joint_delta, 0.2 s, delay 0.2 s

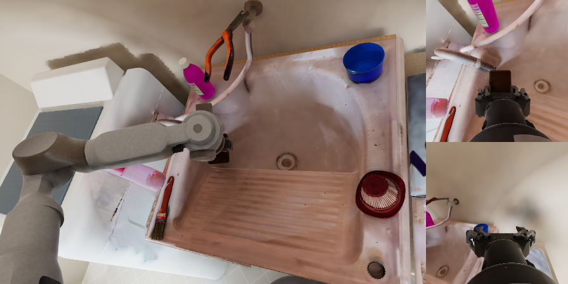R joints -81 44 47 119 49 -35 -9, 537 -329 200, 91 29 -29, 29 -96 -4, 102. L joints -9 -45 74 -104 -140 7 -86, 470 258 -20, 28 39 -88, 26 -91 -32, 60. Camera 145 -206 703, 37 52 -77, 23 -85 -47

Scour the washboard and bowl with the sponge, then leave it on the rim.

L414745470420403672601459
